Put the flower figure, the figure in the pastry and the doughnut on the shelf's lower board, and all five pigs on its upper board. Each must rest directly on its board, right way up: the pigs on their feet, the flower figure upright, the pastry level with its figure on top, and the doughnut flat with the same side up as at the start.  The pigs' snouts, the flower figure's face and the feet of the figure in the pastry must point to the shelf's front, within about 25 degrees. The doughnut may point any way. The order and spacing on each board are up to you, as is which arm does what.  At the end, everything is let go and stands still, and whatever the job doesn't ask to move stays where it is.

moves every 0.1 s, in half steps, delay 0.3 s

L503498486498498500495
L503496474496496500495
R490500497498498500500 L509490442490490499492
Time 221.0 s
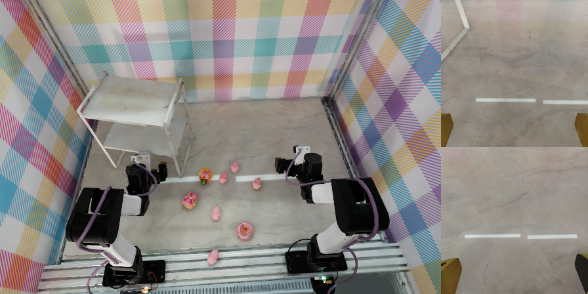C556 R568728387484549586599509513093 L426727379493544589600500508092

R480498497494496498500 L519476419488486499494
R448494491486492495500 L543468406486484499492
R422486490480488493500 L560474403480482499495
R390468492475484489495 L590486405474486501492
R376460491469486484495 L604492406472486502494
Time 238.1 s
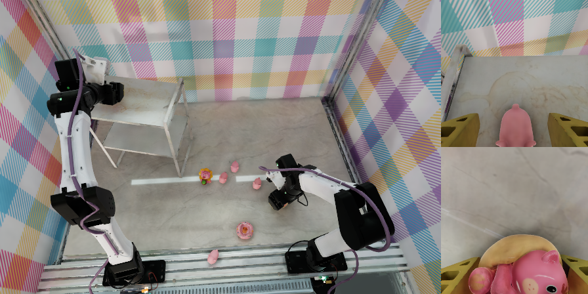C556 R556742346492599510584501555060 L411645399512552584598505483052

R498502494 L637536344496562492500
R500502494500500500514 L640554358496568492500
R502502494 L640566364498572492500
R502502496500500500518 L643578376501576490505
R502504496498500500508 L643584386503578488505
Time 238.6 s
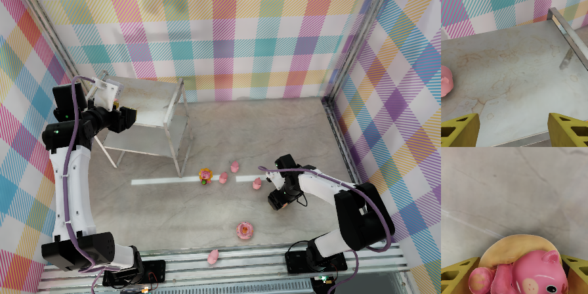C556 R556742346493599511584501554061 L431648374537551578589504455052

R502492496498500500505 L640588402507580488506
R502478498 L635590416511580487500
R502450498 L630594425513580485505
R500424502 L626596431513578485500
R495406510 L620596437515576483500
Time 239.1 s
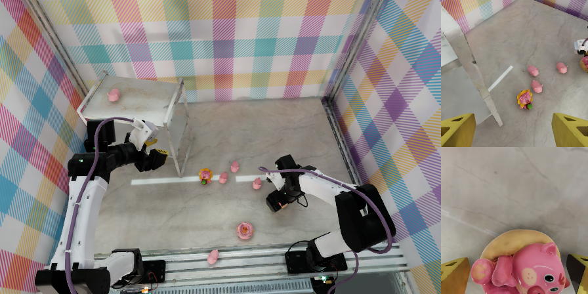C556 R556741345493599510584501554079 L461672353572552545555496417060

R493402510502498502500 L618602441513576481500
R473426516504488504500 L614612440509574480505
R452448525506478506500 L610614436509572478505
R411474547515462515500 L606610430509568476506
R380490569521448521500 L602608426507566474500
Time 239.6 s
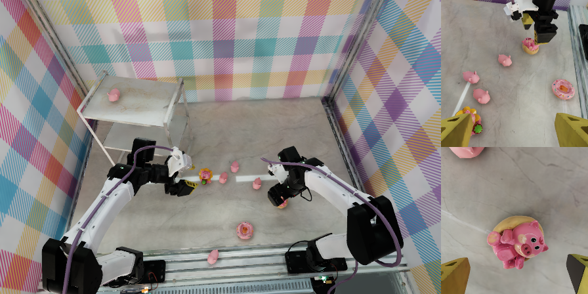C556 R555726347491599513584500554079 L482694342587548510514494401065

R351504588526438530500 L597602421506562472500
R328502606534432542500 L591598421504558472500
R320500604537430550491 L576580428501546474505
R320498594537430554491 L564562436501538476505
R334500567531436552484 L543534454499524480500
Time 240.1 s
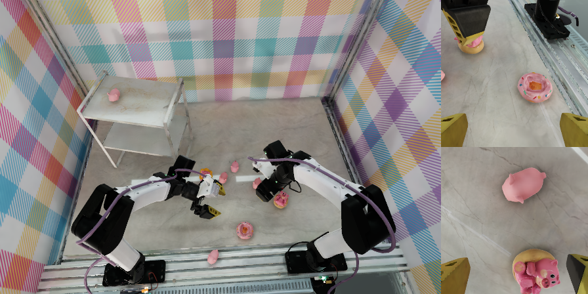C556 R535728356477596516563502578078 L505723328587540471470495405071

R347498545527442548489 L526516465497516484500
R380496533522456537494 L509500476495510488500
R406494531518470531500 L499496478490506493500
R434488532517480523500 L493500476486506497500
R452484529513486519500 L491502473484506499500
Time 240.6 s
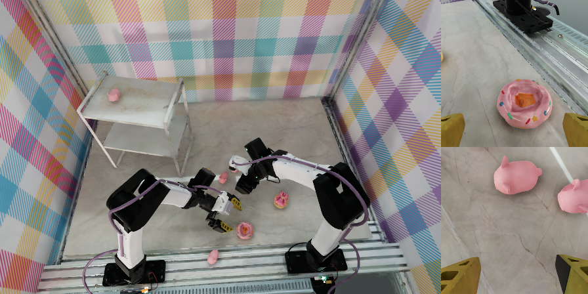C556 R514733362455588514537505593061 L513731323586535462459503409075

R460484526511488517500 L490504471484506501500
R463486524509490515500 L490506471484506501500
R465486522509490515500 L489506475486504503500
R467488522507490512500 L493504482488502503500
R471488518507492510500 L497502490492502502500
